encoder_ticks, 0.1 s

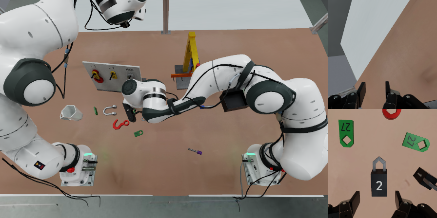R joints 39 52 42 -82 -40 112 -24, 248 116 73, 4 -12 -99, 90 43 -1, 65. L joints -32 25 -1 -85 50 112 -6, 704 284 347, 51 50 -70, -51 -49 -71, 38. Camera -53 19 935, 36 1 -93, -1 -100 -1
2493,2638,2528,1110,1591,3325,1775,65,1688,2332,2031,1086,2622,3325,1981,38

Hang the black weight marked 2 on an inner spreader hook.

2506,2653,2521,1128,1580,3324,1779,65,1688,2332,2031,1086,2622,3325,1981,37
